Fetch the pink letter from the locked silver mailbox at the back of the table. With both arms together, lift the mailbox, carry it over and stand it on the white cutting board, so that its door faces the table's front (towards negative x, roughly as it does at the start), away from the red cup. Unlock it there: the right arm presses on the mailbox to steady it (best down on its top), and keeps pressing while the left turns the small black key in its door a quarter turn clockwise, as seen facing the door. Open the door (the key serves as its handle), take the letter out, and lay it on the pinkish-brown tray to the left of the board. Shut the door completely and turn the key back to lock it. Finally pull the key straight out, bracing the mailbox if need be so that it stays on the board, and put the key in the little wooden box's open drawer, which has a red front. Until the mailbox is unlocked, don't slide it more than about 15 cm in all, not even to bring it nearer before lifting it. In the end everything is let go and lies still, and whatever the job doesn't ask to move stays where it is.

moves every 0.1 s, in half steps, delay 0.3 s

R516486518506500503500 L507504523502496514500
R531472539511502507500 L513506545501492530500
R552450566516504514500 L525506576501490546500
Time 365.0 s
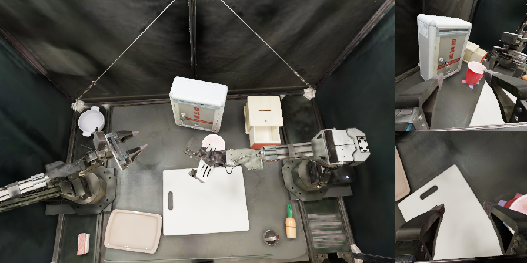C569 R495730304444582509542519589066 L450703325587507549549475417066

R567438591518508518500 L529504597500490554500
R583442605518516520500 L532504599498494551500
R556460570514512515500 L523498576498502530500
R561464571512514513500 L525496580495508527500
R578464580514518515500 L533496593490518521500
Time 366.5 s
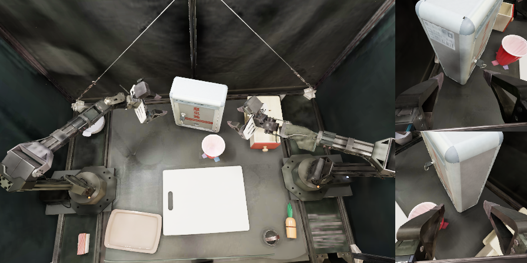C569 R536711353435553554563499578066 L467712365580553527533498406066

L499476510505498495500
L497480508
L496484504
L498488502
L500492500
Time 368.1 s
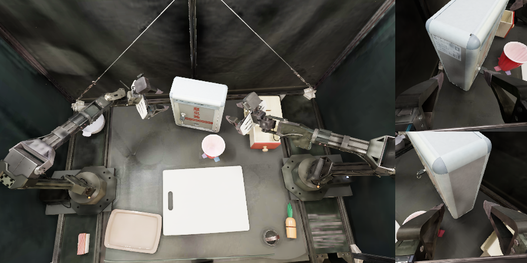C569 R530711356438553558568500574066 L471708368582550527531501405066

R462486502504498502500 L533508488496506500500
R469484496504494502500 L534508478496508500500
R473482491502494504500 L529508474496508500500
R479482490502494504500 L522508479498506500500
R483486492 L516508484
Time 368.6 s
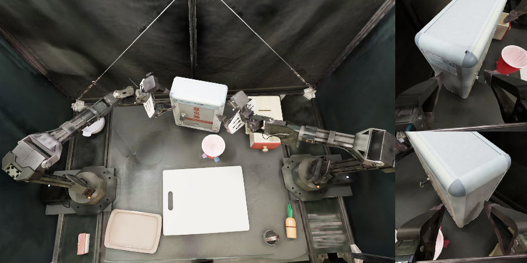C569 R523710358438552559568499573066 L477708368583550523527500404066

R485488494 L516508484
R485488494 L516508482498506500500
R485488494 L516508482498506500500
R485488494 L516508482496506500500
R487490493 L514508484
R487490493 L514508484
R487488493 L514506484
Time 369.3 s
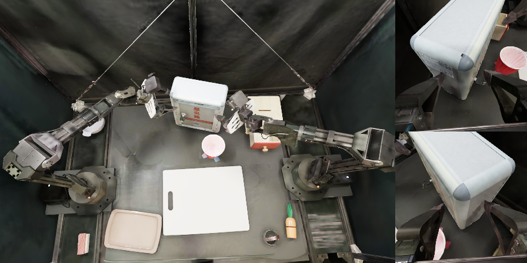C569 R523710357438552558568499573066 L478708368584550523527500404066

R487488493 L514508484
R487488493 L514508484
R487488493 L514508484
R487490493 L514508484
R487490493 L514508484
R487490493 L514508484
R487490493 L514508484
R487488493 L514506484
R487488493 L514508484
R481474490502496504500 L525494477498506500500
R477460489505494505500 L537480470498508498500
R476438487505492507500 L538462465500510498500
R474420485505490509500 L540440463502512496500
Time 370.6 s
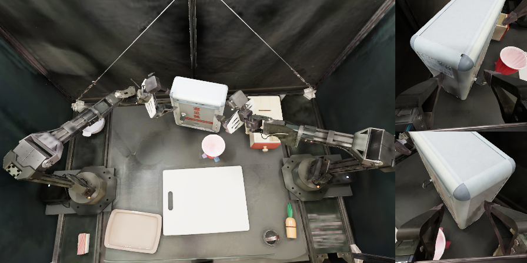C569 R523710358438553558568499573066 L478708368583550524528499404066

R476396485505492509500 L540414461502514496500
R478374486507494511500 L537392457503514494500
R478358484507492511500 L537372453505516493500
R480354482505492511500 L539362451507516493500
R479354476503492512500 L538360445505516493500
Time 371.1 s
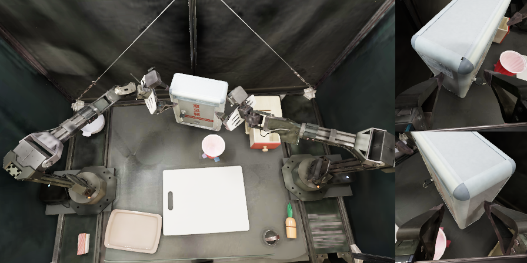C569 R522701358439554558568498573066 L478700370582552524530496405067

R481356472503492512500 L537356439505514493500
R479376442503492510500 L534374409505514493500
R480392414505490507500 L531390384507514493500
R481426387505488507500 L526422358505512493500
R481452373505488507500 L522448346505510493500
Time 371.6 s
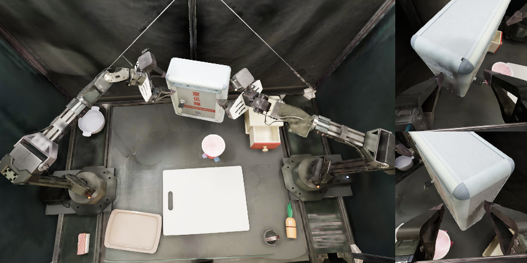C569 R522676355439553559569499572066 L477676366582551525531496405067

R481470367505488505500 L518472341504510496500
R483478369506488503500 L515486339504510496500
R485484369506490501500 L513492339504508496500
R487486369506490501500 L514494341504508496500
R487484371506492501500 L512496344504508498500
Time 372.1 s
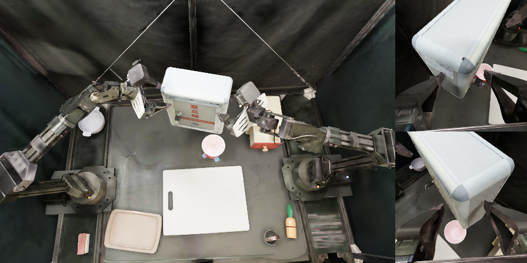C569 R520670331436552557567501574066 L475668341582550528533498406067

R486482377508494503500 L508498348506508497500
R484482383508494503500 L507500354508508499500
R485480389507496505500 L506504360508508501500
R486480395507496505500 L505506369510506501500
R486480399507498505500 L504508375510504501500
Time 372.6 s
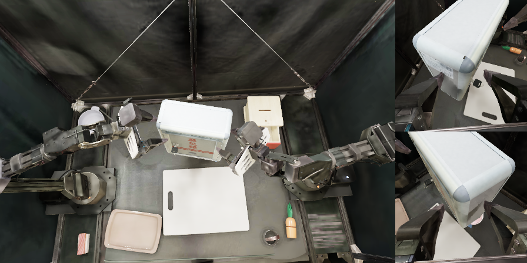C569 R519670305435553555564500577066 L474667313582549528535495406067

R486496413507498507500 L505522391512504501500
R487514425507500507500 L507540407512502501500
R489536457507500507500 L510562445512500501500
R490548483507500507500 L513576472512500501500
R493562505507502505500 L513582494512500501500
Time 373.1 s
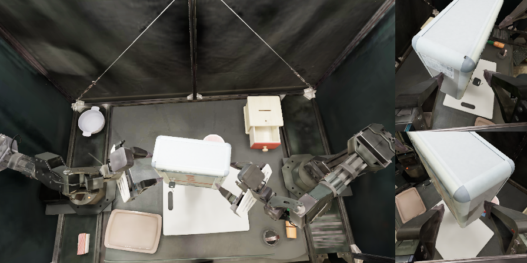C569 R517674279433552552562500579066 L471671285582550526534493406067

R493570511508500503500 L514582502512502499500
R493562513508500503500 L514572500512504497500
R491556513508500503500 L514564500510504497500
R491546513509500505500 L514552502512504497500
R491540513509498505500 L512546503512504497500
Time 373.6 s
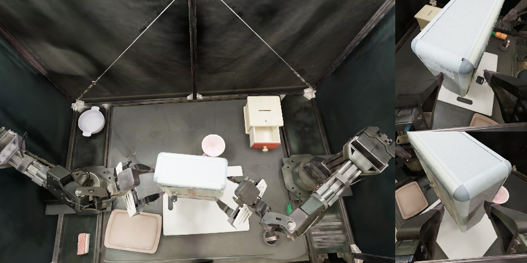C569 R517690277433552553562501578066 L471690282581552528535495407067

R493530513509498505500 L512538503509504495500
R493526513509500505500 L514534500510504497500
R493520513507500505500 L512530503510504497500
R491516513507500505500 L512526503512504497500
R491512513508498503500 L513522505510504497500
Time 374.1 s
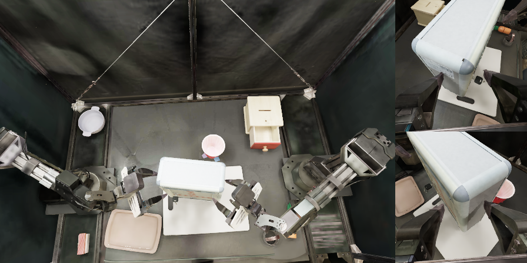C569 R517700276433552553562501578066 L472700282581552528536495407067

R493510513508498503500 L512518503510504497500
R493506513508500503500 L510516503510504497500
R493504513508500503500 L511514505510504499500
R495502513508500503500 L507514507510504501500
R498506514508500501500 L505518507510502503500
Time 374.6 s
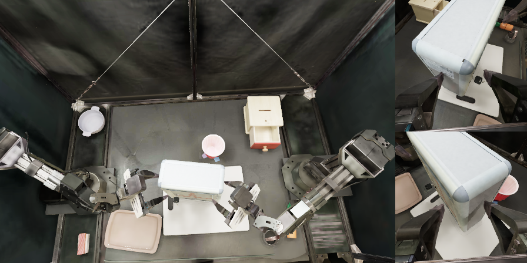C569 R517706276433552553562501578066 L472705282581551528536495407067

R502504514506500501500 L499518510508500503500
R507504509 L493520511508498503500
R521502506 L479518509506498503500
R534498500 L466514506506498503500
R530496500 L475512507506500501500
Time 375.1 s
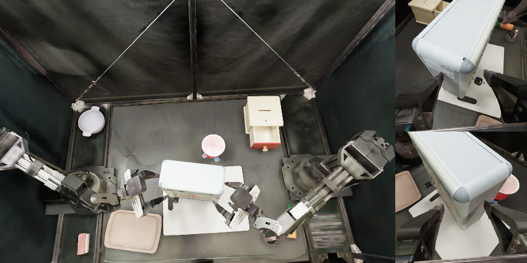C569 R518707276433552553561499579066 L471706282581551528535497406066

R519494504 L489512507
R509496511 L497512510506498501500
R508496513 L499510510506498503500
R508496513 L501510508506498501500
R508496513 L501510508
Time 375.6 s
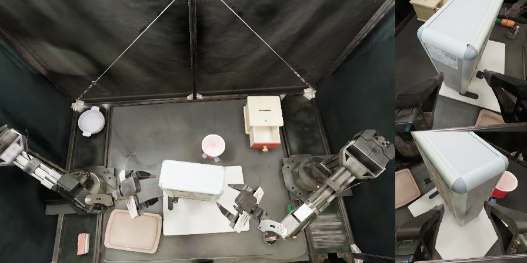C569 R521707274432551553561499579066 L467706282581551528535497406066

R505494509 L501508508
R503496506 L500506504
R502498504 L500504502
hold
hold
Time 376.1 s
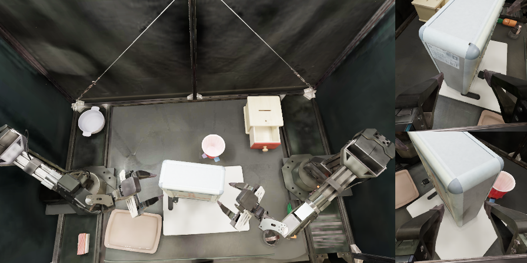C569 R522707276432550554562499579066 L467707283581551530535499406066

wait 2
R507484489501494492500 L494510497515504504500
R514468480500486484500 L485520492529508507500
R515438472497478476500 L480528482549516508500
R513418470495474470500 L479530476563522509500
R489410493486478467500 L481530472575526505500
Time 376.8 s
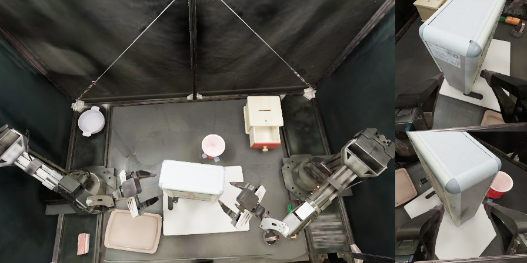C569 R523706275434553553559494580066 L466709283580550533534507406066

R466412518480484464500 L484530470583530504500
R428430541475482473484 L490528469587534502493
R405452545471474477484 L496526468589534500493
R392478537472464487477 L503526471584532498485
R389490531477462495484 L507526475580532499488
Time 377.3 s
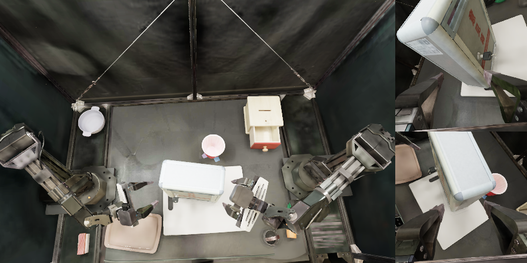C569 R519689277444576534538487592055 L463717276587530540512565425062

R400498524484464500480 L516526480574528499483
R414504520488468499487 L522528485570526500489
R431504516492474501493 L529528491560522499487
R444504517494480503500 L532528500552516500492
R463498508494488503500 L529524503540512501500
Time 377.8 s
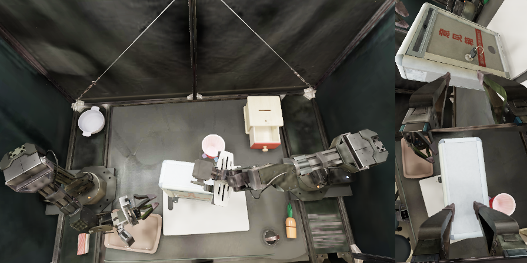C569 R499689284445583510511495599024 L466724269595509528499597474037

R478492501495496505500 L525520505532510500500
R485490496496498504500 L515510506518504500500
R489490495 L505500509506500499500
R489490495 L499494510
R489490495 L497494510
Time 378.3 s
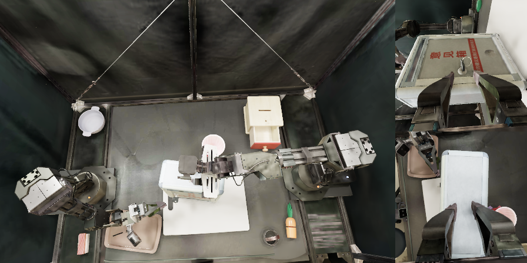C569 R495690286445584505504497600024 L472729268598503520496600501031

R492492497 L497494512
R494496499 L497494512
L497494512
L499494508
L498496504
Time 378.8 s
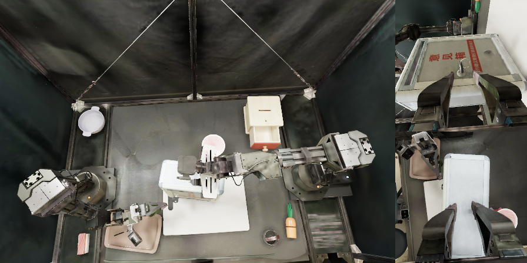C569 R494689285444583504504498600024 L472729268598503520496600501031

hold
hold
hold
hold
R500510502 L508500503
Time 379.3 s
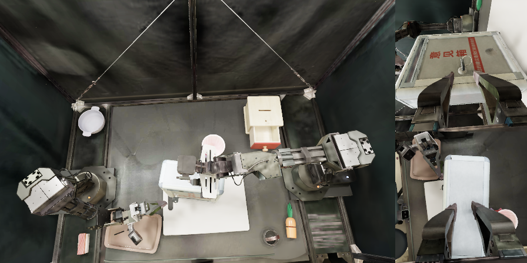C569 R494689285444583504504498600024 L472728269598503521497600501031

R500520502 L517500506
R502532500 L527500509500500500494
R506536501 L533500508500500500494
R506536501 L537498504500500498495
R506530501 L537500504
R508530501 L532502502
R510536501 L528502501
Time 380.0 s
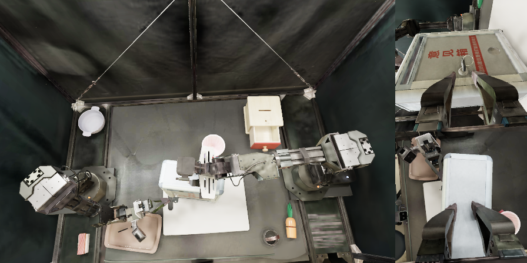C569 R493693285443582503503498600024 L476728272597502522497600501025

R510534501499502494500 L522502497
R508532501501502492500 L518502496
R508534501501502490500 L511502495500502502477
R510534501501502490500 L509502495500502502477
R508534501501502490500 L507500493500502500491
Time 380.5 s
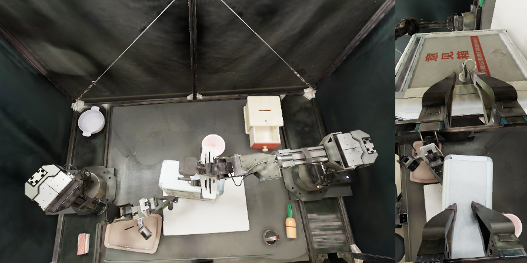C569 R492693285440580503503499600024 L480728273597502522497600501017

R508534501501500490500 L507498493
R508534501501500490500 L507498491
R508534499501500490500 L507498491
R508534499501500490500 L507498493
R508534501501502490500 L507498493
R508534501501500492500 L507498493
R508534501501500490500 L505496493
R510534501501500490500 L505496493
R510534501501500490500 L505498493
R508532501501500492500 L505498493
R508532501501500492500 L505498493
R510532501501500490500 L505498493
R510532501501500490500 L505498493
R508532501501500492500 L505498493
R508532501501500492500 L505498493
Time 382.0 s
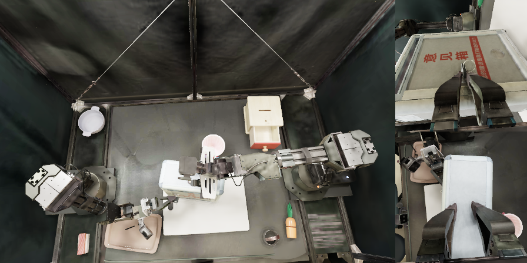C569 R492693285440580503503499600024 L481729273598503522497600501004

R508530501501500492500 L505498493
R508530501501500490500 L505498493
R506530501501500490500 L504498496
R506532501501502490500 L504498496
R508530499501500492500 L504498496
R506530501501500492500 L504498496
R506530499501500492500 L504498496
R506532499501500490500
R506530499501500492500
R506530499501500492500
R506530499501500492500 L502498498
R506532501501502490500
R506532499501500490500
R506530499501500492500
R506532499501500492500 L502500498502500518498
R506532501501502492500 L502500498504500538498
R506532499501500492500 L500502498504500554498
R506534501503500490500 L500504498503500562498
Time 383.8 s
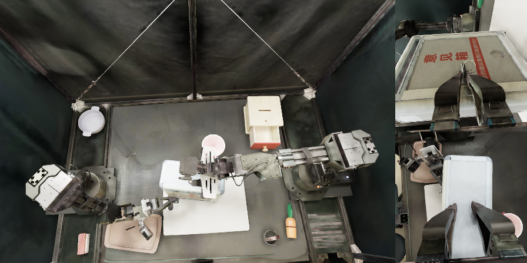C569 R493693285440580502503499600024 L481729273597509522490599503004

R506534501501500490500 L498504498501498562498
R506532501501502492500 L498506498499498561498
R506532499501500492500 L498508498497498561498
R506532501501500492500 L498508496497496561498
R506532499501500490500 L495508495498496569498
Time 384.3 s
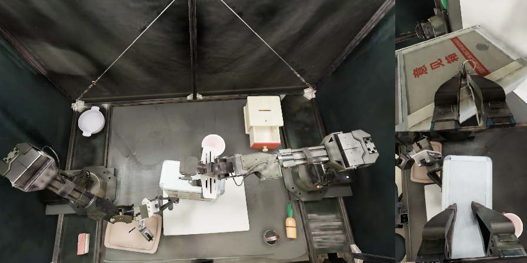C569 R493693285440580502503500600024 L481729273583550524446584511004

R506534499503500490500 L495508493499496575498
R504532500501500492500 L493510493500494585498
R506530501501500492500 L491510491500492591498
R506530499501500492500 L489510491502492588498
R506532499501500492500 L489508491502494584498
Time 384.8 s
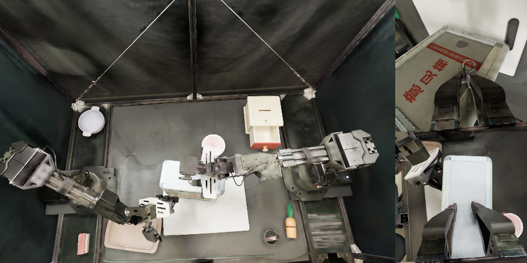C569 R493693285440580502503500600024 L481730273543585530410540516004

R504534500503500490500 L489506493503496574498
R506534499503500490500 L489506493504496566498
R506532501501500492500 L489506493501496542498
R506532501501500492500 L491506493499498522498
R506532499501500492500 L492506487495494507498
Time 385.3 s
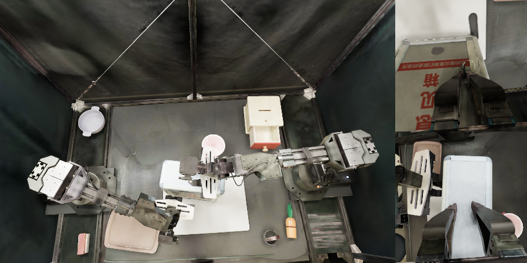C569 R493693285440580502503500600024 L481731273492593537402486514004

R506534501503502490500 L491506479494488497498
R506534501503500490500 L494506466495480489498
R506532501501500492500 L497504456494474481498
R506530499501500492500 L497504444496470482498
R506532501501500490500 L501504437496466486498
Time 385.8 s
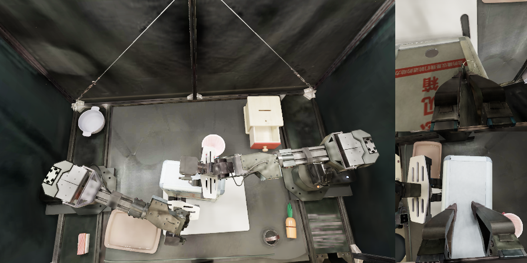C569 R493693285440580503503499600024 L481731271488593535401487503004

R506534501501500490500 L508504431497460494498
R506532501501500492500 L514504428496456498498
R506532501501500492500 L519502425496452500498
R504532502501500490500 L524502427496450502498
R506532501501502490500 L530502432496452502498
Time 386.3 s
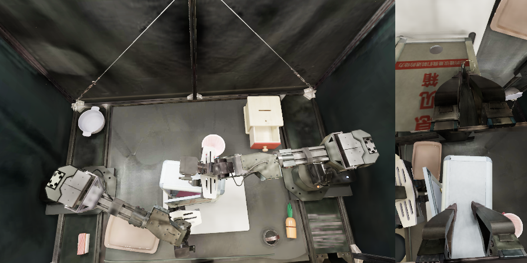C569 R493693285440580502503499600024 L484730260486594532405496470004

R506532501503502490500 L533502436496454502498
R506532501503500490500 L533500442496456500498
R506534499501500490500 L534500448494460501498
R506532499501500492500 L531500456494466501498
R506532501501500490500 L528500463494470503498
